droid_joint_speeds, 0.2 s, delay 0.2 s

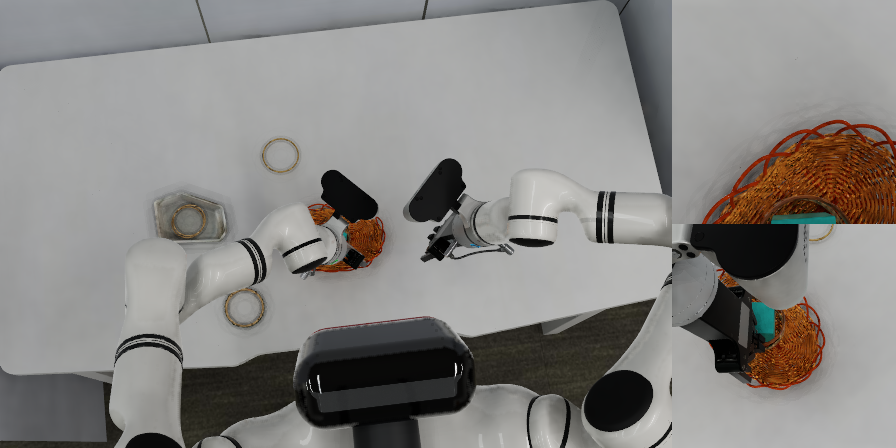R joints 51 69 -151 -108 61 55 31, 310 -146 163, 20 20 -96, 72 -69 1, 8. L joints -66 -113 154 59 -56 -46 -27, 337 -5 42, 19 -22 -96, -71 -71 2, 3. Camera 17 49 1366, 27 -3 -96, -12 -99 0

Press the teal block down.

[0.00, 0.00, 0.00, 0.00, 0.00, 0.00, 0.00, 0.88, 0.01, 0.00, 0.00, -0.01, -0.02, 0.01, 0.02, 1.00]
